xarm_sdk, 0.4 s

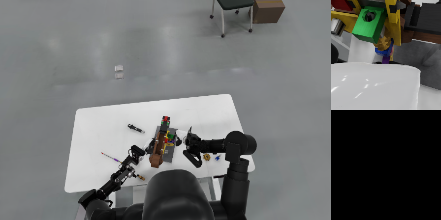R 391 -59 165, -16 64 -75, 98 4 -17, 11, tips -56 136 182, -63 168 193, -55 135 143, -77 133 138, -98 136 136. L 401 11 126, 0 -100 5, 100 0 -2, 22, tips 25 136 191, 30 177 202, 30 137 150, 52 135 148, 72 138 148. Camera 2 -7 1229, 50 -1 -87, -6 -100 -2
right.set_servo_cartesian([391.3, -58.8, 165.3, -167.2, -39.3, 84.0])
right.set_gripper_position(110)
right.move_thumb(-55.9, 136.3, 182.5)
right.move_index(-62.9, 168.1, 193.4)
right.move_middle(-54.9, 134.7, 143.2)
right.move_ring(-77.2, 133.3, 137.7)
right.move_little(-97.7, 136.4, 135.6)
left.set_servo_cartesian([401.1, 10.5, 125.9, -18.0, 86.8, -107.8])
left.set_gripper_position(219)
left.move_thumb(24.5, 136.0, 190.6)
left.move_index(30.3, 177.0, 202.1)
left.move_middle(29.7, 136.9, 150.5)
left.move_ring(52.1, 134.6, 147.7)
left.move_little(72.3, 137.5, 148.2)

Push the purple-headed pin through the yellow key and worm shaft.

right.set_gripper_position(0)
right.move_thumb(-56.0, 136.0, 182.7)
right.move_index(-62.9, 168.3, 193.4)
left.set_servo_cartesian([401.6, 15.6, 127.1, -15.5, 86.8, -105.1])
left.set_gripper_position(266)
left.move_thumb(24.3, 136.5, 190.4)
left.move_index(30.1, 176.1, 201.9)
